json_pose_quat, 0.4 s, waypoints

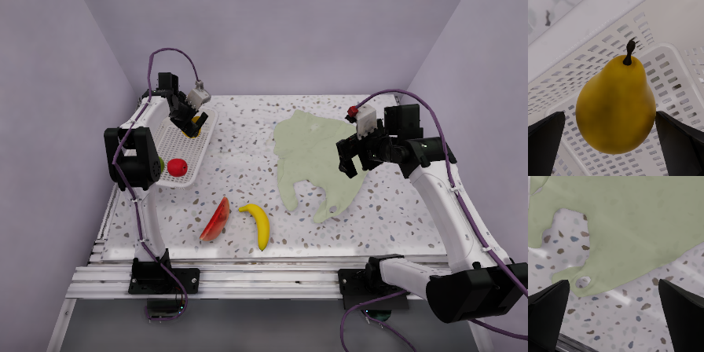R 294 -238 227, 59 31 -75, 53 -84 7, 87. L 552 303 67, 50 -20 -84, -66 -72 -22, 87. Camera -119 13 850, 50 0 -87, 0 -100 0
{"right": {"position": [0.294, -0.238, 0.227], "rotation": [0.068, -0.894, -0.271, -0.350], "gripper": 0.087}, "left": {"position": [0.552, 0.303, 0.067], "rotation": [0.006, -0.885, 0.373, -0.280], "gripper": 0.087}}

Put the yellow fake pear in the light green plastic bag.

{"left": {"position": [0.553, 0.301, 0.045], "rotation": [-0.002, -0.883, 0.380, -0.276]}}
